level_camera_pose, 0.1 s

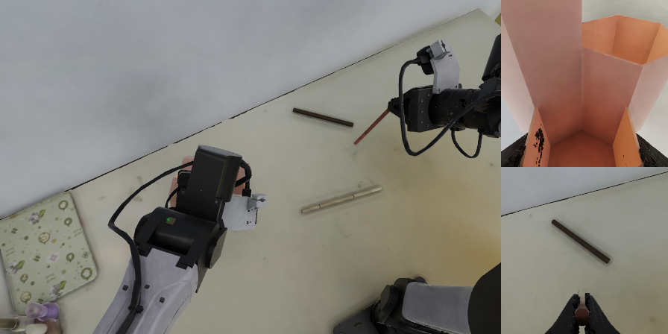R 260 532 362, -45 72 53, 89 29 35, 6. L -95 579 211, -19 82 55, -11 54 -84, 54. Camera 700, 0 91 41, 100 0 0
R565633340455572553589529535006 L476645303481582555489554416054

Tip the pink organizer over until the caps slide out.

R565633340455572553589529536000 L477648299464578552477547414042
